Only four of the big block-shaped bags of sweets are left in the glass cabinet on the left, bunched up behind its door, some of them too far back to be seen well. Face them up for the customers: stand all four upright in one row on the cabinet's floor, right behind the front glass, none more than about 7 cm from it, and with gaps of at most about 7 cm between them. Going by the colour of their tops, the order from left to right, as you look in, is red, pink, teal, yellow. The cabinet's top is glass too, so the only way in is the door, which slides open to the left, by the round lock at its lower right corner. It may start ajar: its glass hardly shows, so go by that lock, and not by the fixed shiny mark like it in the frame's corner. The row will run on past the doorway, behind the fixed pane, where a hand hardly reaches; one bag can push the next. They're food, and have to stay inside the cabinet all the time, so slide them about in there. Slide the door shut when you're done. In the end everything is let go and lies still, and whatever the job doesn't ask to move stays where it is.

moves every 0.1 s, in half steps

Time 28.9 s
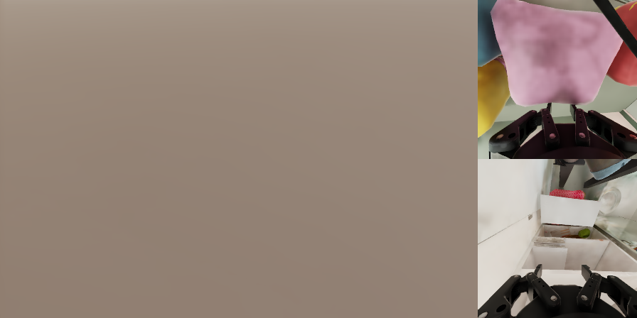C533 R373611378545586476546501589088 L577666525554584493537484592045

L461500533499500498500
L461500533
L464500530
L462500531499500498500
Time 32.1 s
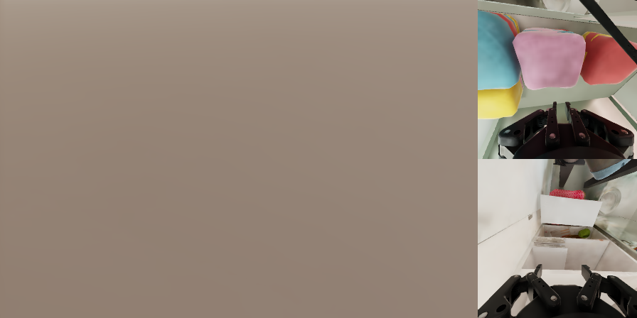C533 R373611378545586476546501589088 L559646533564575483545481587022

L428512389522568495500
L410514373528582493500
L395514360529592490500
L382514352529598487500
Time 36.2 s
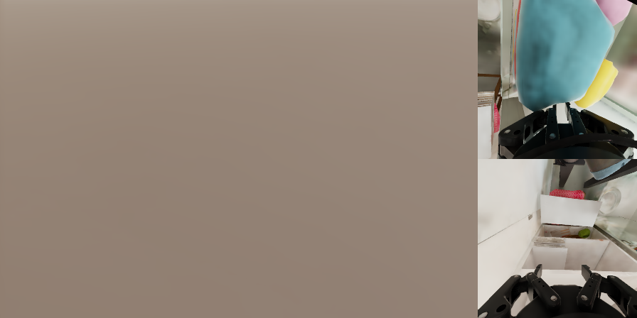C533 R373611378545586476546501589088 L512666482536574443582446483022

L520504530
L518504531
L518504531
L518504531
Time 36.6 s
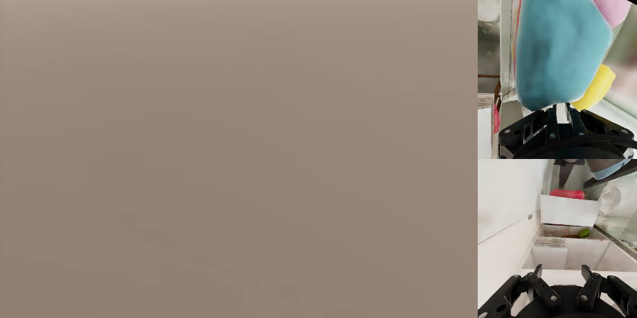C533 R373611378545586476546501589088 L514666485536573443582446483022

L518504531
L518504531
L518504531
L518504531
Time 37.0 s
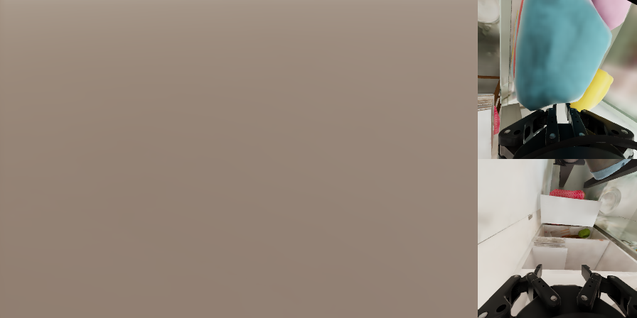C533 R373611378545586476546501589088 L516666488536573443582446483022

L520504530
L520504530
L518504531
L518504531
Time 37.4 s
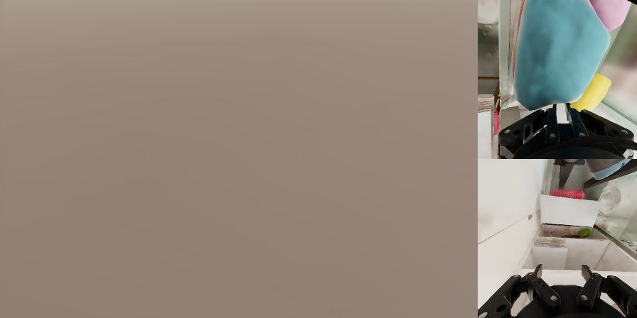C533 R373611378545586476546501589088 L518665491536573443582446483022

L518504531
L519504533
L519506533501500502500
L519506533
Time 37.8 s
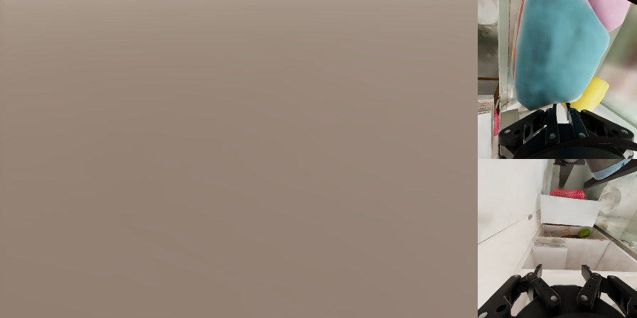C533 R373611378545586476546501589088 L520665494536573442582446483022

L519506533
L519506533
L519506533
L519506533
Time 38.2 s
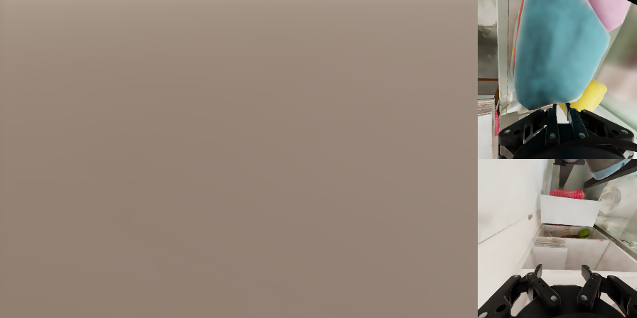C533 R373611378545586476546501589088 L522665497536573442582446482022

L519506533
L517506534
L517506534
L517506534503500501500
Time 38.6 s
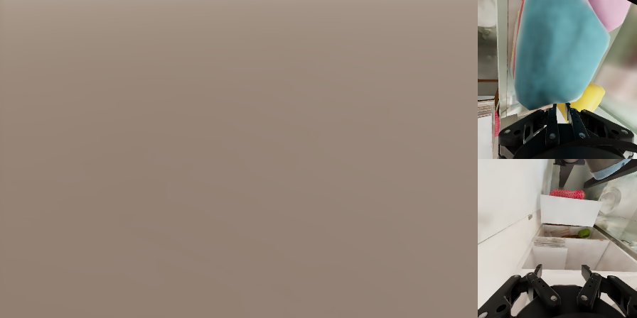C533 R373611378545586476546501589088 L524665500536573442582446482022

L519506533
L519506533
L519506533
L519506533
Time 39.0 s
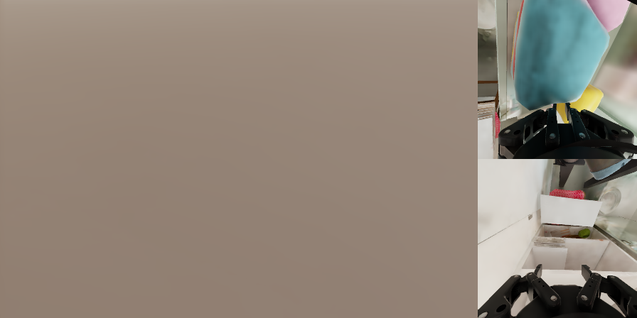C533 R373611378545586476546501589088 L526665503535574442582446482022

L517506534
L517506534
L517506534
L517508534
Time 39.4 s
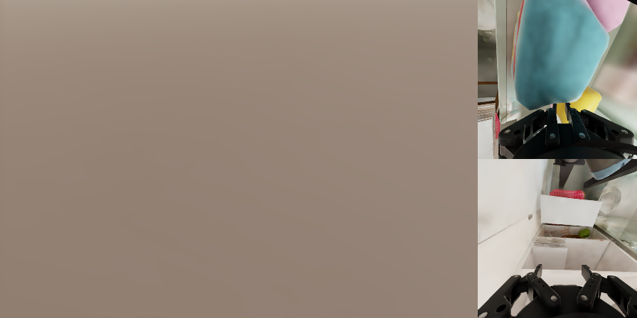C533 R373611378545586476546501589088 L527665506535574442582446482022

L519508533
L519506533
L519506533501500502500
L517506534
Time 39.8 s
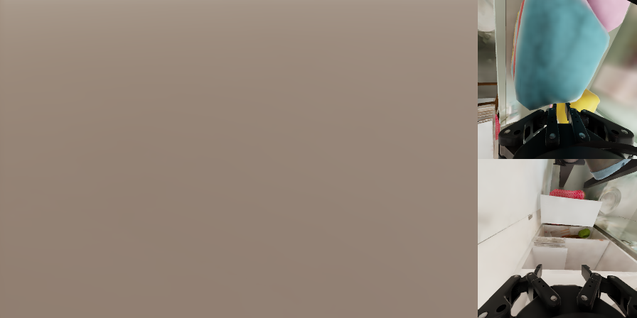C533 R373611378545586476546501589088 L529665509535574442582446481022

L514486527
L508468521
L504436512
L501408506
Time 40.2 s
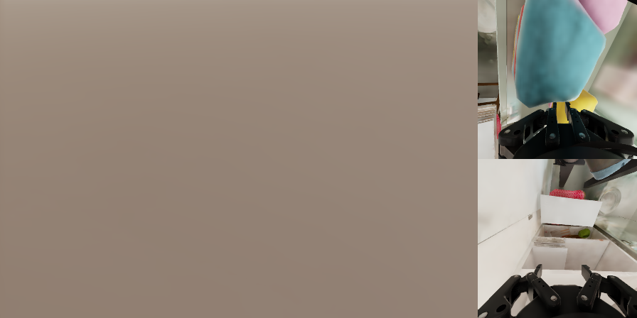C533 R373611378545586476546501589088 L531662511534574442583447481022

L498400501
L496404497
L498428496
L499452498
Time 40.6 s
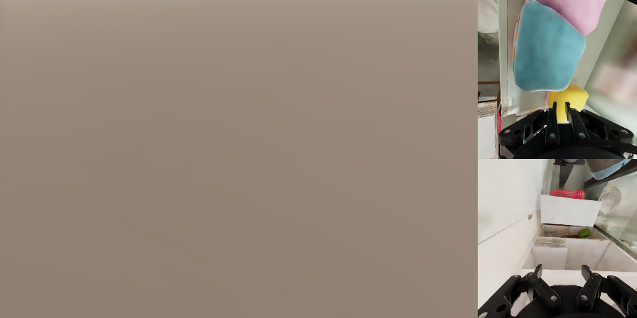C533 R373611378545586476546501589088 L530652511535574443583447481022

L500472500
L500486500
L500492500
L500496500
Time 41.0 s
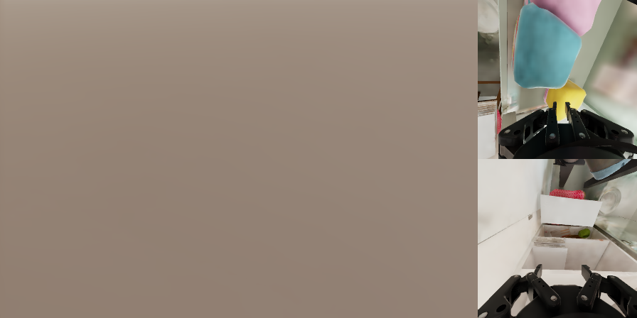C533 R373611378545586476546501589088 L530649511535574443583447481022

hold
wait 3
L504500498
L514498488496496506500
L532496475491490513500
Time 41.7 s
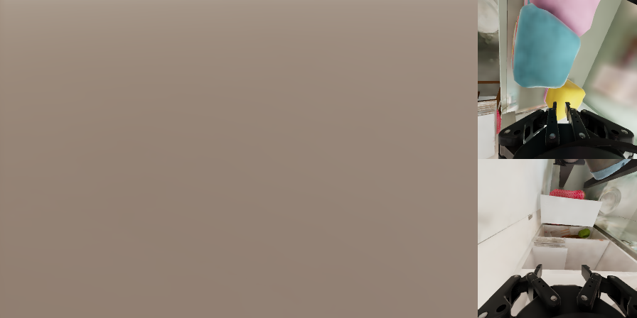C533 R373611378545586476546501589088 L531648510535574443583447482022

L553494455484482526500
L573492436478476536500
L591490418473468548500
L603490403470464556500
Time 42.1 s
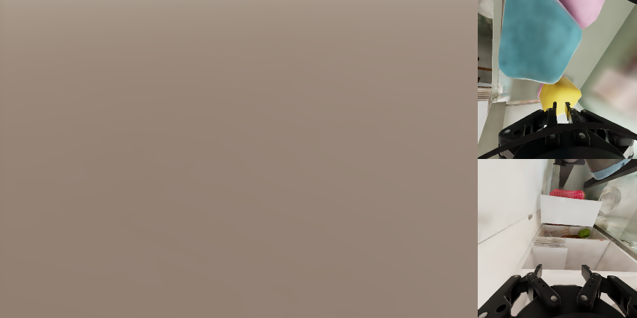C533 R373611378545586476546501589088 L539647503531574440590458494022

L608492391468458566500
L610496381467454573500
L608500373468452577500
L601506368469450581500
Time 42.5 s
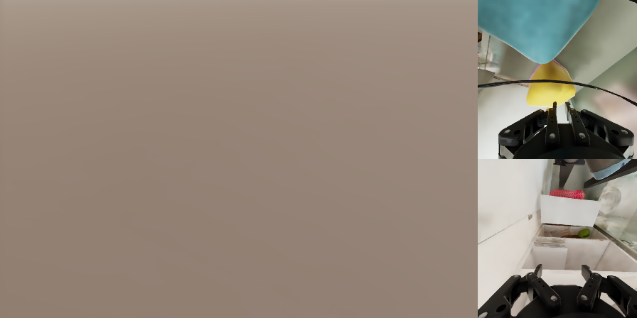C533 R373611378545586476546501589088 L552646490521572434598485516022

L590512369470450583500
L578518371475452582500
L565522377476454582500
L553524388481456577500
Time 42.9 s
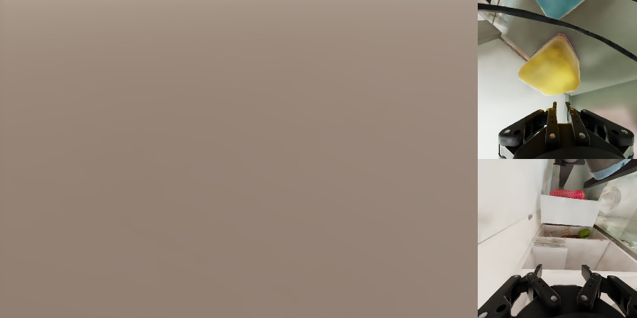C533 R373611378545586476546501589088 L562647474511570429591521535022

L540526399484460571500
L528524414487466563500
L519522432490474550500
L512518449492480538500
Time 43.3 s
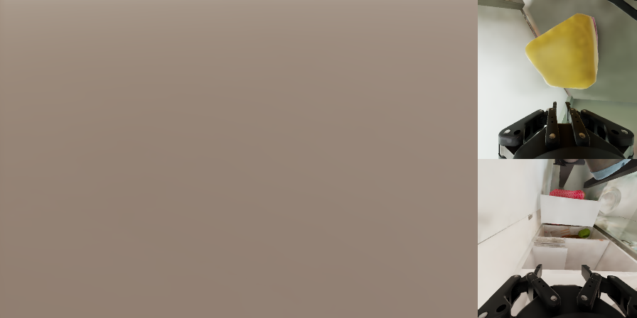C533 R373611378545586476546501589088 L566649464504568426576546546022

L506514468497488524500
L503512480498494514500
L502510490499496507500
L502508495
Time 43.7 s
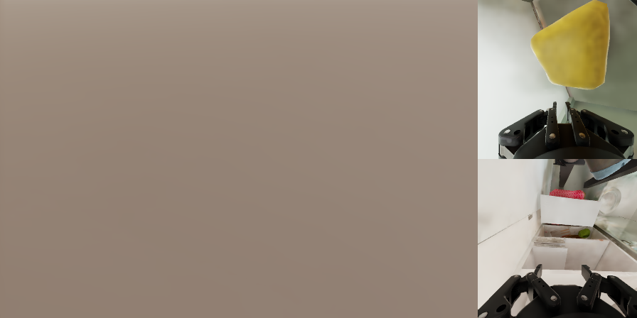C533 R373611378545586476546501589088 L567650461501567426571552548022

L501506497
L502506499
L500506500
L500506500
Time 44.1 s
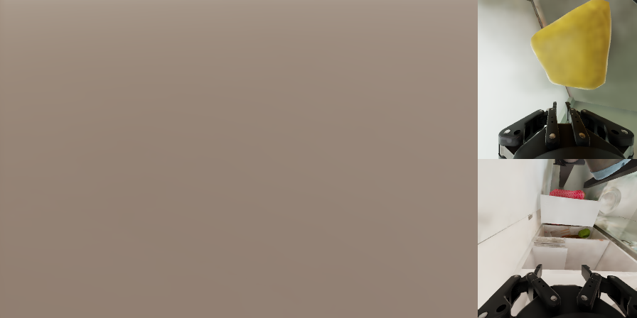C533 R373611378545586476546501589088 L567650460502567426570552548022

L500504500
hold
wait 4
L502510499
L504522495500502500500
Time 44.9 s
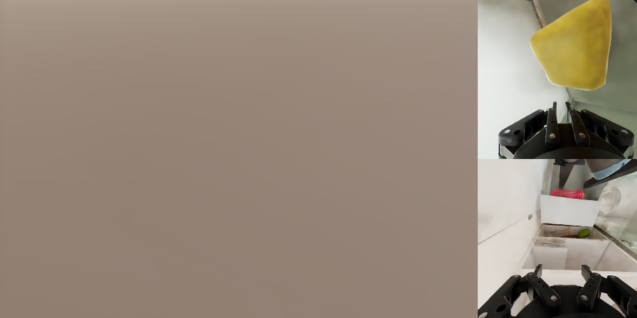C533 R373611378545586476546501589088 L567651460501567426570552548022

L506534495
L507542492500504500500
L507534492
L507534492
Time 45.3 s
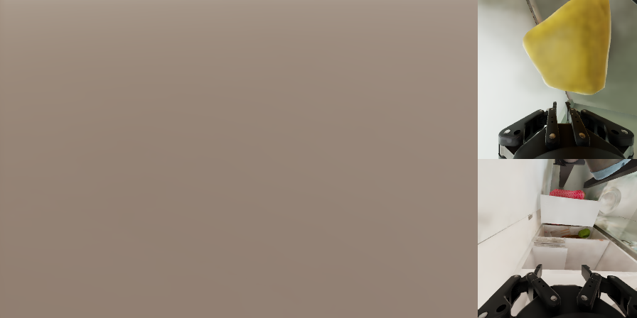C533 R373611378545586476546501589088 L568656460500567426571552547022

L509536491500504500500
L509538491
L509542491500504500500
L509544491
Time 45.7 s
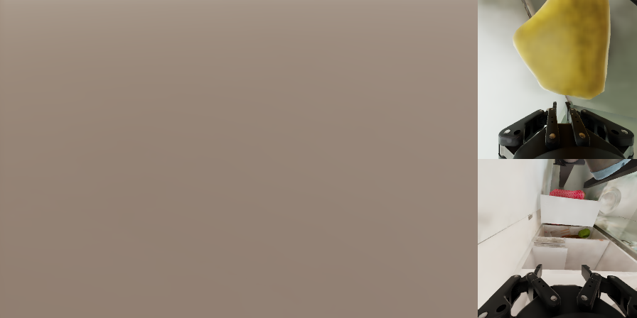C533 R373611378545586476546501589088 L569660459499567426571552546022

L506540495
L504534495500504500500
L499526498
L495520503
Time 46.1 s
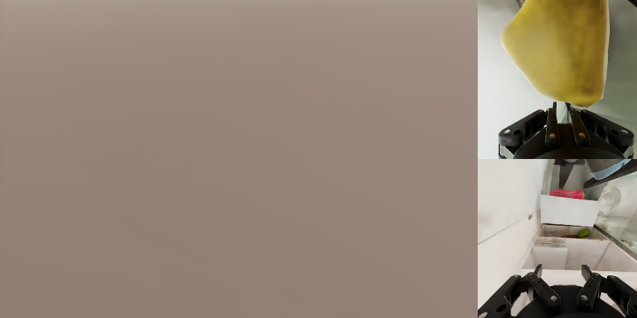C533 R373611378545586476546501589088 L570665458498567426572553546022

L482512509
L472508516
L473498518
L466496522
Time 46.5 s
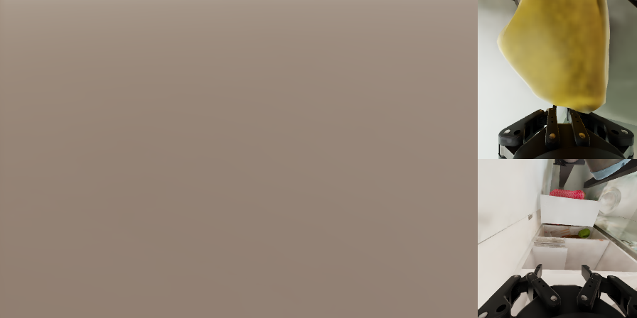C533 R373611378545586476546501589088 L567666459498567426572553545022

L464496523
L461496524498502501500
L459496525
L463496521
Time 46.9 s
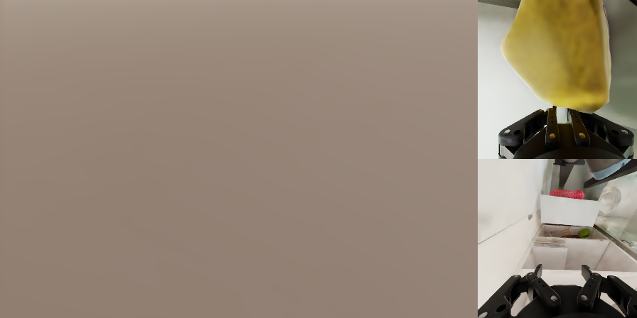C533 R373611378545586476546501589088 L563666462497567426572553544022

L463496521
L462496522
L460496523
L458496524
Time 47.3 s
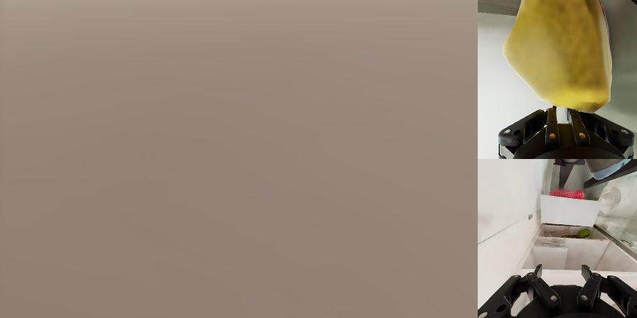C533 R373611378545586476546501589088 L558666464496566425572553544022

L465496520498502501500
L463496521
L464494523
L461494524
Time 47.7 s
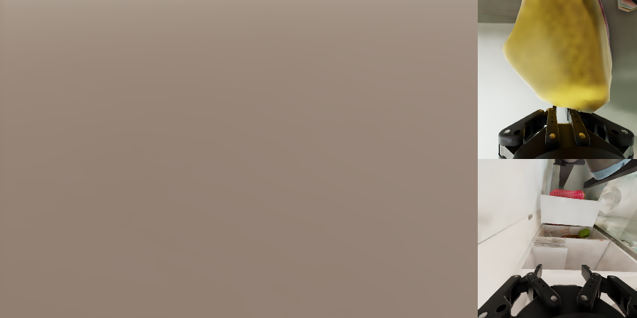C533 R373611378545586476546501589088 L554666467496566425572554543022

L459494525
L463494521
L463496521
L462496522498502501500
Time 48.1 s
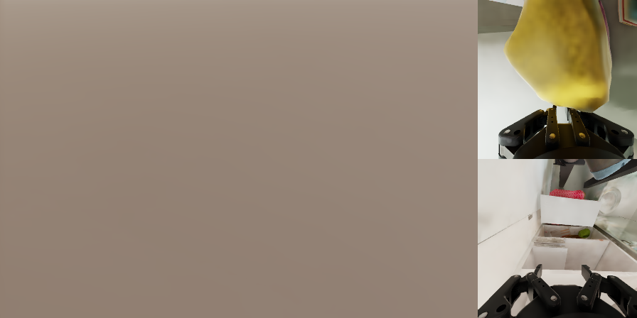C533 R373611378545586476546501589088 L549666469495566425572554543022

L460496523
L458496524
L465496520
L464496523
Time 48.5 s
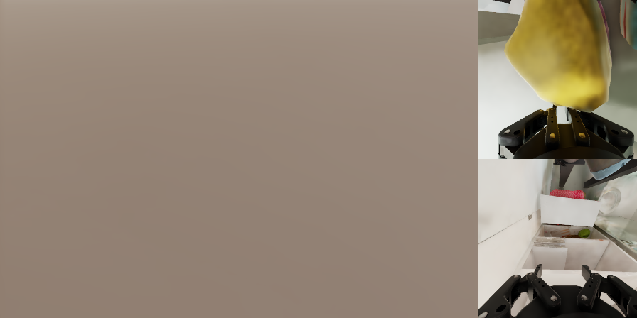C533 R373611378545586476546501589088 L545666472494565424572555542022

L464496523
L461496524498500501500
L459496525
L463496521
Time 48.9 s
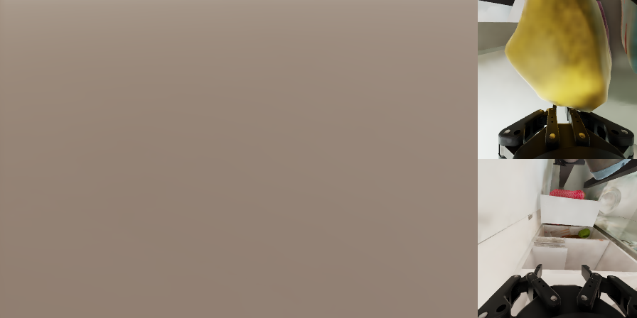C533 R373611378545586476546501589088 L540666474494565424572555541022

L463496521
L462496522498502501500
L460496523
L463498521
